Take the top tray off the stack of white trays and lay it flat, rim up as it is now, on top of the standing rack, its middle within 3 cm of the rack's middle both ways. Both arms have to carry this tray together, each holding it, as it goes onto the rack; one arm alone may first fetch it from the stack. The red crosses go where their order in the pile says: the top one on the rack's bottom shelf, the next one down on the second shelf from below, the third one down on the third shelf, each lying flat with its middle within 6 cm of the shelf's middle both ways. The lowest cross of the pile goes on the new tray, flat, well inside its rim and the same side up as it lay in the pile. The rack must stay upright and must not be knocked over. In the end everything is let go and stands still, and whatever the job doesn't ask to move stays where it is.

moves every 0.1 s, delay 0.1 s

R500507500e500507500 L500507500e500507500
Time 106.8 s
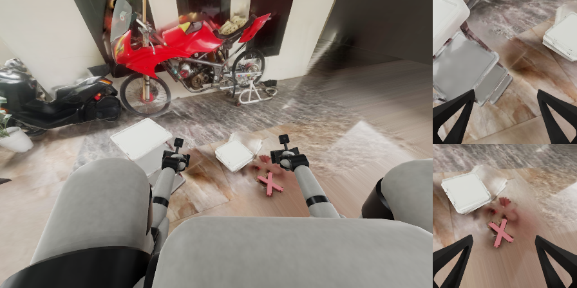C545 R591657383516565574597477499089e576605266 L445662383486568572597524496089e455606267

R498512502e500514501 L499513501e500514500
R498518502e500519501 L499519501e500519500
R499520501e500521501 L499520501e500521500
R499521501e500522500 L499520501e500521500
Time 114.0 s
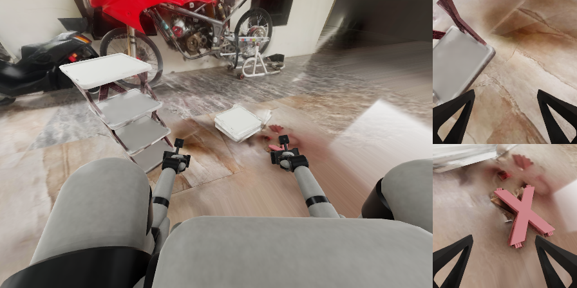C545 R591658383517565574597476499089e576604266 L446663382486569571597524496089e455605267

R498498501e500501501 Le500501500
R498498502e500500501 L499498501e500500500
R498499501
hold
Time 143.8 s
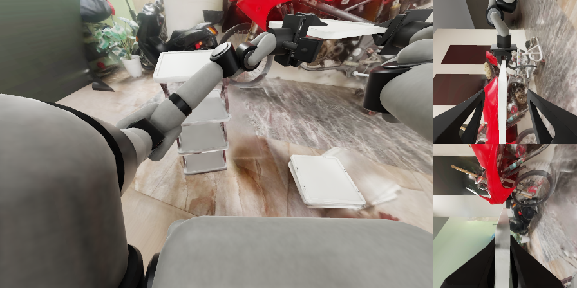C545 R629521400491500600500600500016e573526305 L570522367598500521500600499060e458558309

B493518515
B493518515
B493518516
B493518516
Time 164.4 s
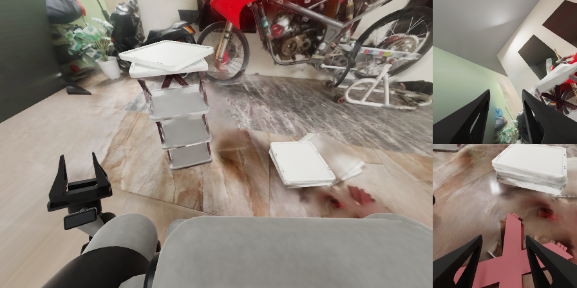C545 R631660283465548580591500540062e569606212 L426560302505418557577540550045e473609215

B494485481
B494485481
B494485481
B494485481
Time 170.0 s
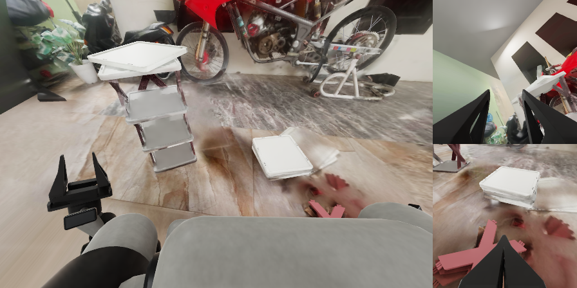C545 R638644301454537581587500550000e583604220 L426560302505418557577540550045e473609215

hold
R499502497499501499540
R497504493499502499540
R493510483497504499540
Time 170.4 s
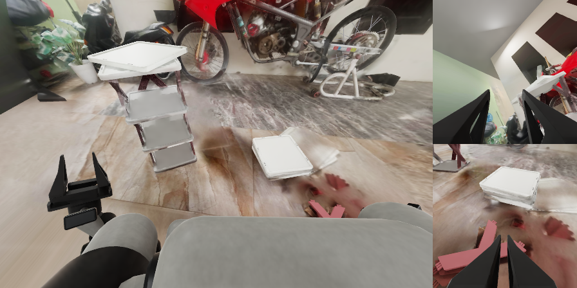C545 R637644302454537581586499550019e582604220 L426560302505418557577540550045e473609215

R491516473495506498533e483499472
R488518469495507498520e478498470
R487517468495507498508
R489514475496506498500
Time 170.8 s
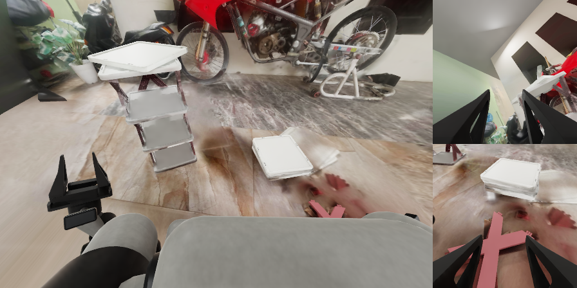C545 R633648293460542581590498545062e575604212 L426560302505418557577540550045e473609215

R492512480496505499500
R496511489498503499500e484506503
R499512494e489508510
R499516499
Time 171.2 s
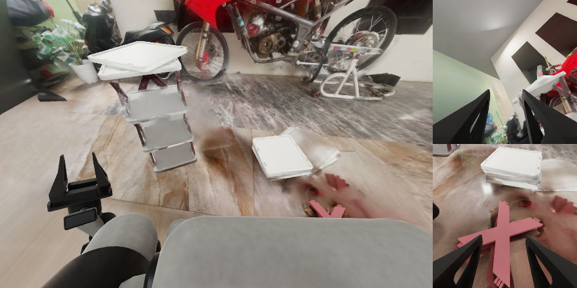C545 R630652286466547581592498540062e568604208 L426560302505418557577540550045e473609215

R500520500
R499519500
R500513500
R502506501
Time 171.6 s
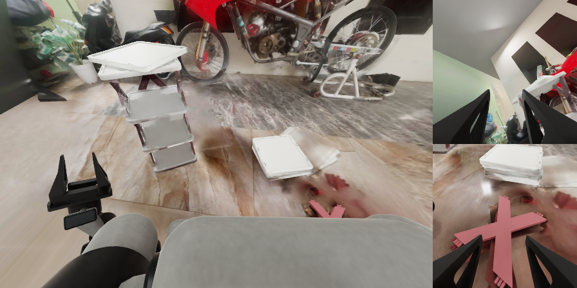C545 R630658286466546582592498540062e568606212 L426560302505418557577540550045e473609215

R501504500
R501503500
R501503500e498503504
R501503500e498503504
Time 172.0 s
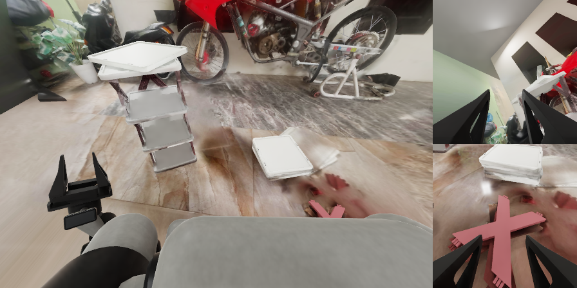C545 R630658286466546582592498540062e568606212 L426560302505418557577540550045e473609215

R499503500
R499503498
R500502498
R500502499
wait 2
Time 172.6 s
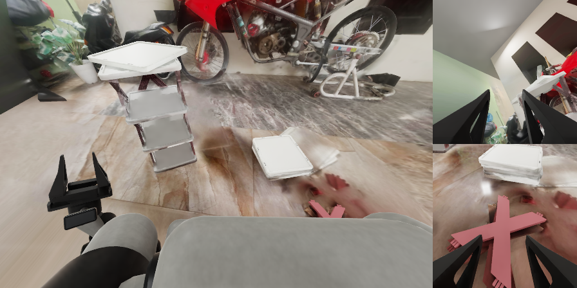C545 R630659287466546582592498539062e568607213 L426560302505418557577540550045e473609215

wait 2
R500505500
R500509499
R502517499
R501523502
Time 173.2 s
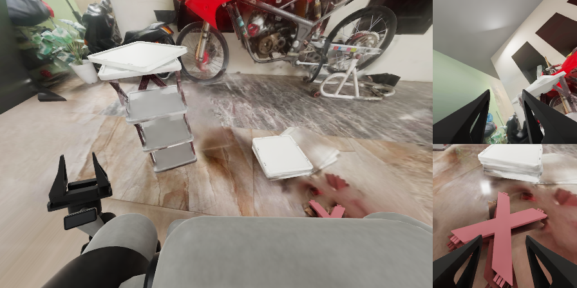C545 R630661285466547582592498539062e568607214 L426560302505418557577540550045e473609215

R501522504
R503518504
R504512504
R502508503
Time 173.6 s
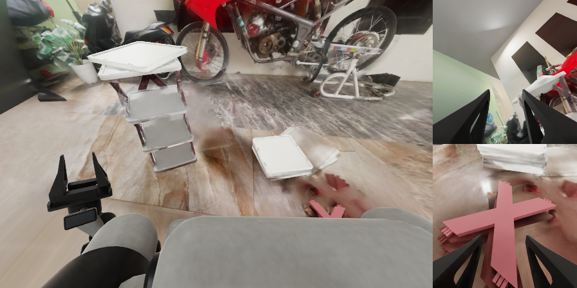C545 R630670285466546582592499539062e571607217 L426560302505418557577540550045e473609215

R503503503500501499460
R502501503500501500460
R501500503500500500460
R501499503500500500473
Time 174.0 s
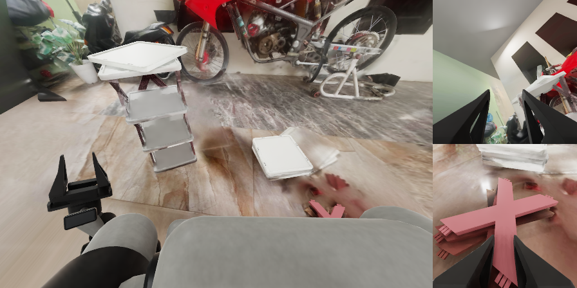C545 R630671285466547582592498539018e572607218 L426560302505418557577540550045e473609215

R501499503500500500491
R501500503
R501500502
R501500502
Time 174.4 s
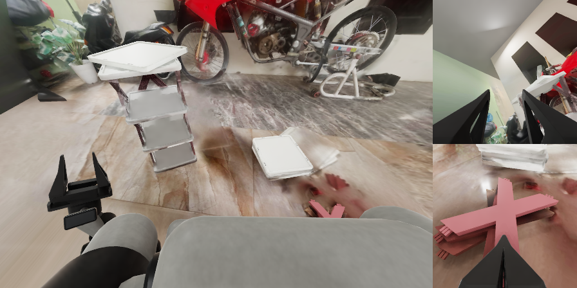C545 R630671285466547582592499539000e572607218 L426560302505418557577540550045e473609215

hold
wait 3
R500500501500500500540
R500500501500500500540
R500501500500500500540
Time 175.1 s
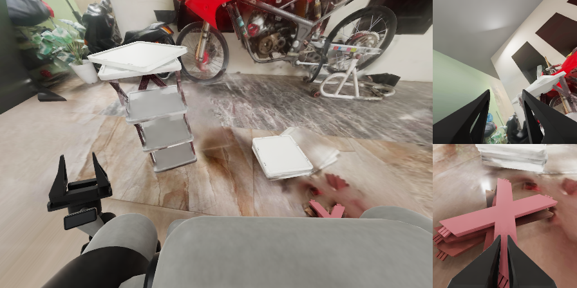C545 R631671285466547582592499539019e572607218 L426560302505418557577540550045e473609215

R500501499500500500521
R500501499500500500507
hold
hold
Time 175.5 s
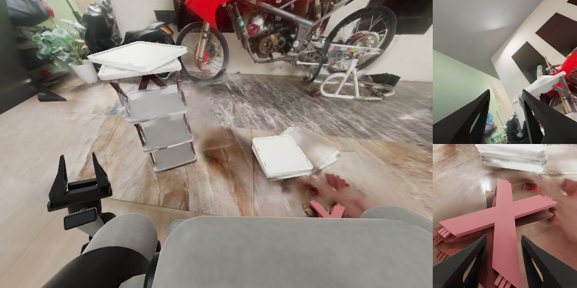C545 R631671286466547582592498539049e573607219 L426560302505418557577540550045e473609215

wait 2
R501503500
R502505500499499501500
R502506500
R501504501500498500500
R500503500500498500460
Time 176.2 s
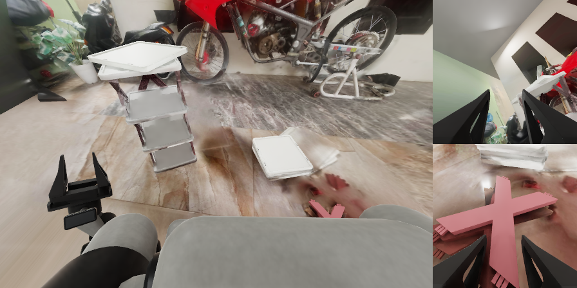C545 R632673285466547581592499539049e574607219 L426560302505418557577540550045e473609215

R499502500500499500460
R499501500500499500465
R499501500500499501469
R499501500500500501469
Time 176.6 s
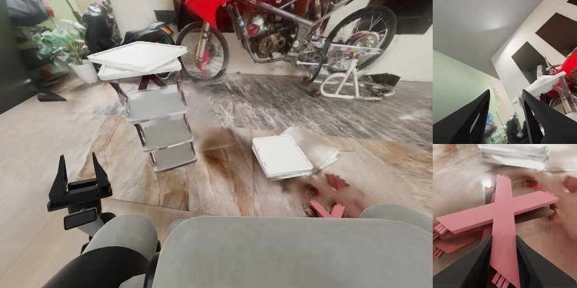C545 R632673285465548580591499541032e575607220 L426560302505418557577540550045e473609215

R499501500500500500469
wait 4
R500496500
R500491501
R500482501
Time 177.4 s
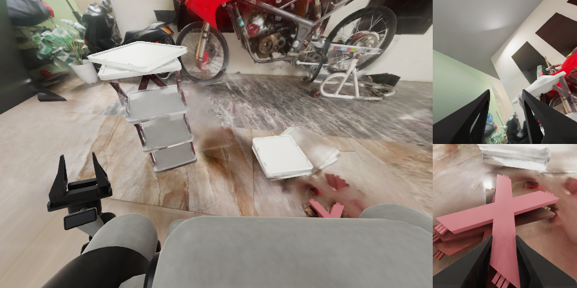C545 R631672287464547580591499542032e575607220 L426560302505418557577540550045e473609215

R501476498500499500490
R500477504500493500490
R498483511500489501490
R499481520501484501490
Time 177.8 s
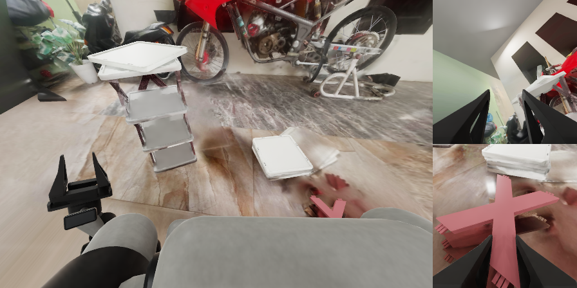C545 R630664287459547578589500546032e575606217 L426560302505418557577540550045e473609215

R498479528502481501490e540487509
R495476533502477500490e548482514
R495474532501473499490
R492473533501472500490
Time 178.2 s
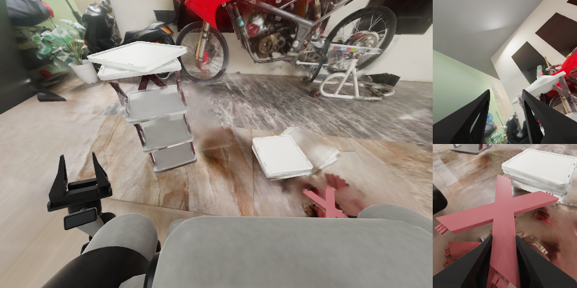C545 R628656298437545564571501570032e589601221 L426560302505418557577540550045e473609215

R488471536502473500490
R484472531502473500490e551460530
R484475524500474499490e550451537
R485478519500477497490
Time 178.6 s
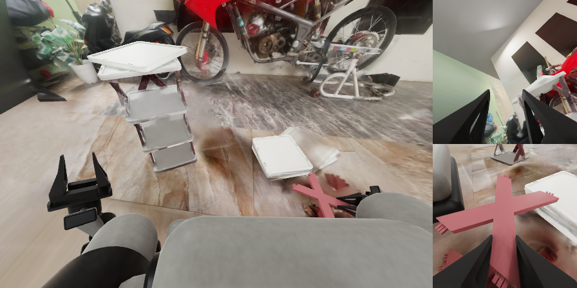C545 R619646311415541534538501592032e606590234 L426560302505418557577540550045e473609215

R486478518501480496490
R481483513501483497490
R478487508501485497490
R476493505501488497490e507483511
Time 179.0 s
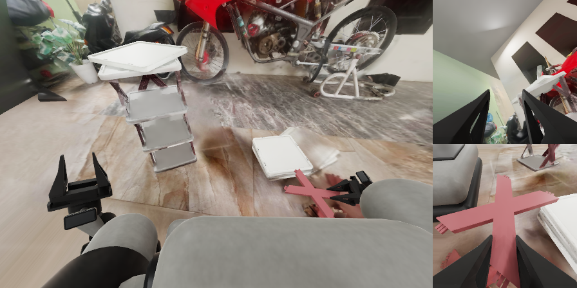C545 R610640316410543511512501599032e616577246 L426560302505418557577540550045e473609215

R476499502500491497490e507483510
R487499503500495498490
R494497504501497498490
R497498503
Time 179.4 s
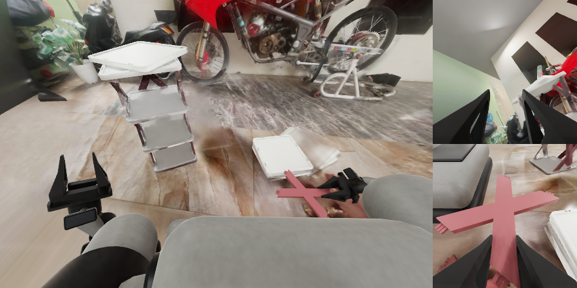C545 R602639317411545500501501600032e618572248 L426560302505418557577540550045e473609215

Re502495503
R502501500e502496503
R502500501
R504500502
